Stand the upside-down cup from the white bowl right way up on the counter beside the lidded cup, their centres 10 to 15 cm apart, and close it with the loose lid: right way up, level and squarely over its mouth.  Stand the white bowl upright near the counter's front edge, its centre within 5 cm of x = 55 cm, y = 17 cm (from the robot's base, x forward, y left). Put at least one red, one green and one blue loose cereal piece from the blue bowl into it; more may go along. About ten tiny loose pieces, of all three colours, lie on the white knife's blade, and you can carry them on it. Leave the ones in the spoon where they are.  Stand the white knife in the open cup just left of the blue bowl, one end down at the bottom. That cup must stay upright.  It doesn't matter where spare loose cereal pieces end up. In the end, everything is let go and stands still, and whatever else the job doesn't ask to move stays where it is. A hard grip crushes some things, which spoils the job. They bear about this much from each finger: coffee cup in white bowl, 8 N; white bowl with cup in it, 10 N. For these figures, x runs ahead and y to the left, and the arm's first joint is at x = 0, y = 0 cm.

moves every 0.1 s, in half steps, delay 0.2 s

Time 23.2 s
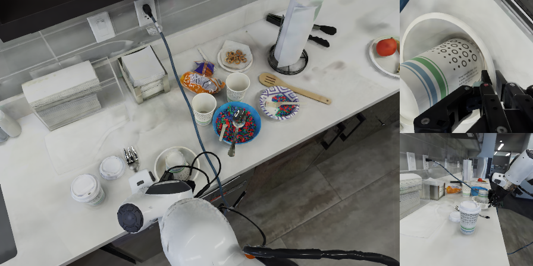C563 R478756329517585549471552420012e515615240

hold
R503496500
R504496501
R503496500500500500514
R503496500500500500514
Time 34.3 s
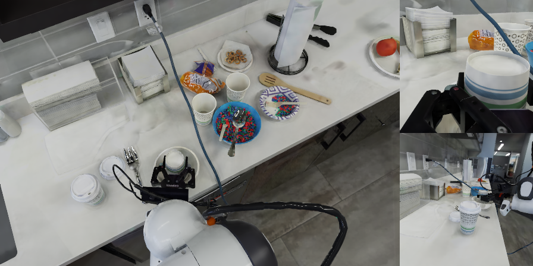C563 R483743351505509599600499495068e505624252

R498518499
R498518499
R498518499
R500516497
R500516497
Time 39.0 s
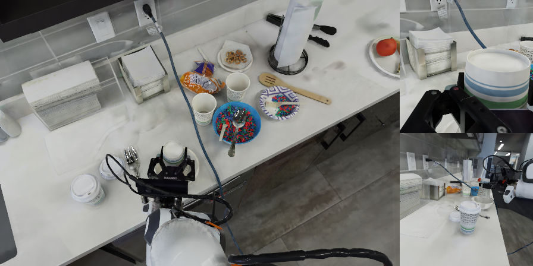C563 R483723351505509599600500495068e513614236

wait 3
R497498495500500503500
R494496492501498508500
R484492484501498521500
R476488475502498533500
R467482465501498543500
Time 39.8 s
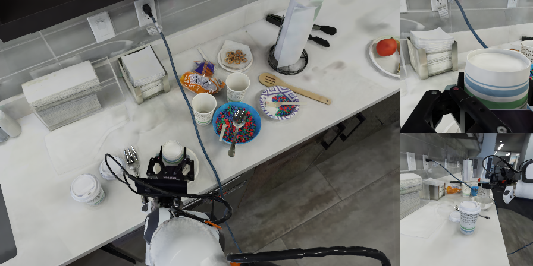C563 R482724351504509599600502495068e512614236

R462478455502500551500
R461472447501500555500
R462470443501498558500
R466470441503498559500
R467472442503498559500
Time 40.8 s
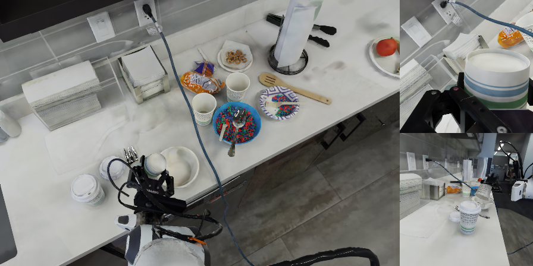C563 R467721339497510599579561496068e511612230

R471478445506500559500
R471478445507498558500
R469476446507498558500
R469476446507500558500
R469478446506500559500
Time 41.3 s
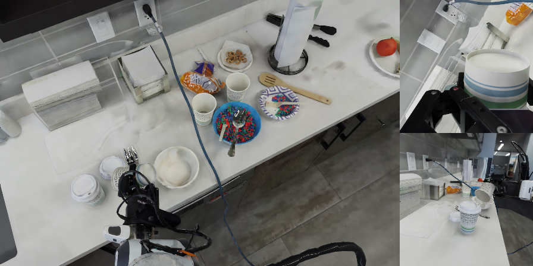C563 R459720332494508600552585497068e510612227

R469478446506500559500
R470480449506500559500
R468484450504498558500
R469490453504498558500
R466496456503498557500
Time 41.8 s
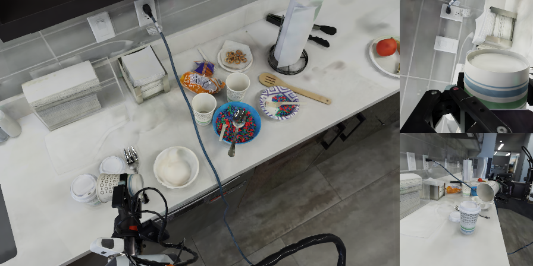C563 R451718324492504600518598498068e507612225

R463504459500498557500
R460510464497496557500
R456510469497496557500
R453510472497496557500
R452512473497496557500
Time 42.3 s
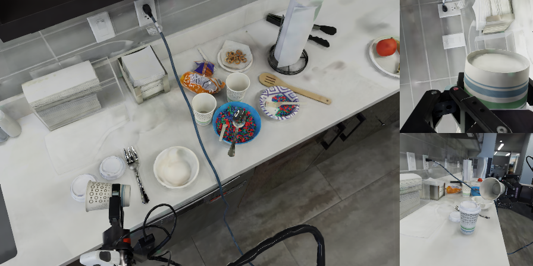C563 R444718317489502599485599496068e505612224

R452514473497496557500
R452514473497496557500
R450514472497496557500
R450514472496496559500
R450514472496496559500
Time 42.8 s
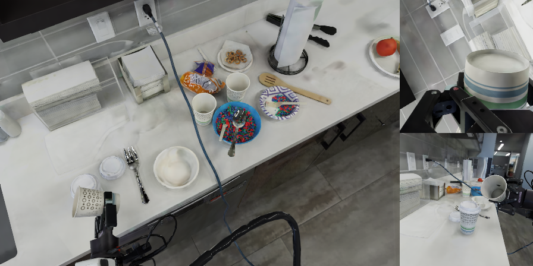C563 R434721311484501599449585491068e500615228

R450514472496498559500
R450514472496498559500
R450514472496496559500
R450514472497496557500
R450514472497496557500
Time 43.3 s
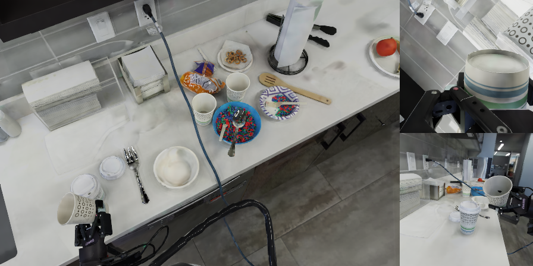C563 R425723306481499598422561486068e494618232

R450514472496496559500
R448514472494496557500
R449516474495496556500
R451516475495496556500
R457532477496498549500
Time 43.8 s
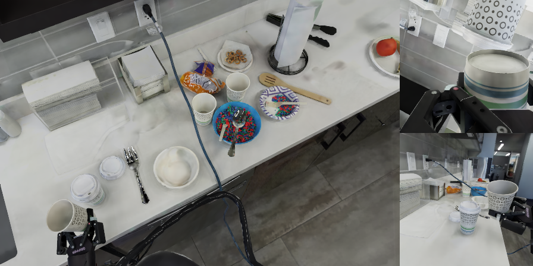C563 R415726301479496598406529481068e487624236

R464546481497498542500
R475566487500498528500
R484574492502498520500e454584566
R487570497503498513500e462582568
R489564501504498508500
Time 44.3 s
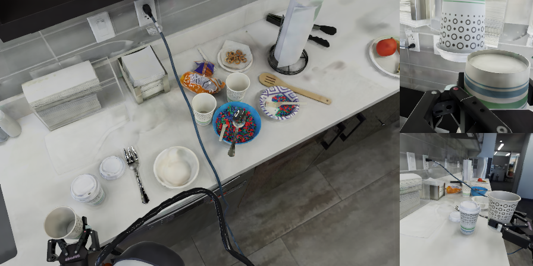C563 R409734297479494598402504480068e479632241

R492550504502500507500
R491536505501500506500
R491524505501498506500e504548555
R492516504502498507500e513544557
R495512506
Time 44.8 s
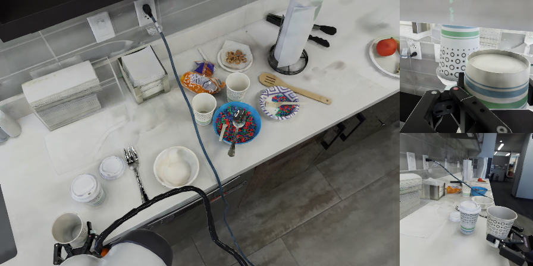C563 R409746297480493598402502480068e473644248

R498514506
R495512503
R493508499e518540551
R491502498e524538553
R493498502
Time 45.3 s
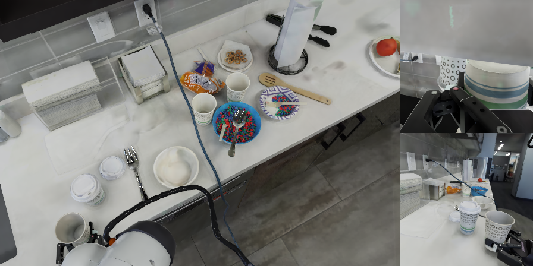C563 R409750297480493598402501480068e473649254

R498496506
R496490505
R494486501
R493484499
R494488501
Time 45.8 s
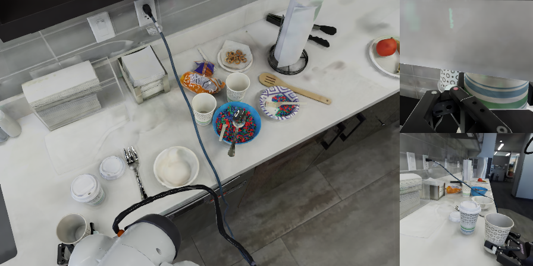C563 R409752297480493598402500480068e474654259

R499494502
hold
hold
hold
R503500497
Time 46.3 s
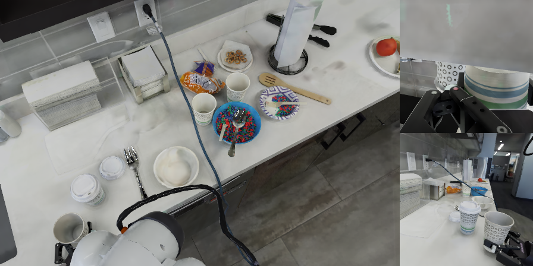C563 R408750298480492598402500480068e476654260

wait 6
R500500500
R500504500
R500512500
R500520500e510534529
R500522500e512542536
R503526503
R505526504
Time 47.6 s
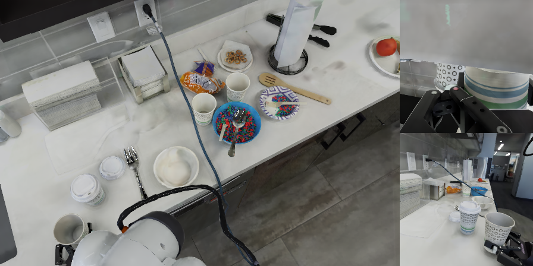C563 R407751297478491597402500478068e476655261

R503518503
R499510502498502499520
R496508502498502499520
R496506502498502499516
R497506503498502499507
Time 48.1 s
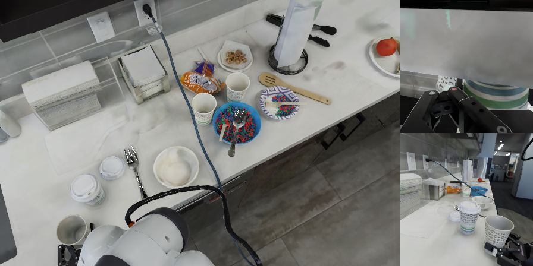C563 R408753297478491597402500478076e477659265

R497508503
R499508504
R499508502
R499506502
hold
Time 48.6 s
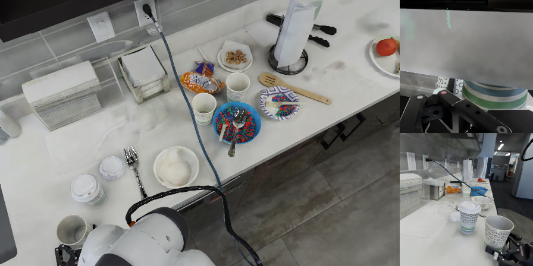C563 R408753297479492597402500479088e477659265

hold
hold
R501496493
R504494485
R508488468e507508511
R514480452503498497500e508508509
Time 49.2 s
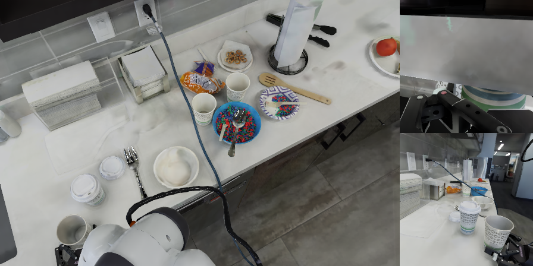C563 R408754297479492597402500479088e477660265

R521466437504496493500
R524454429506494489500
R525438435511490483500
R526424444515486476500
R527414460521482468500
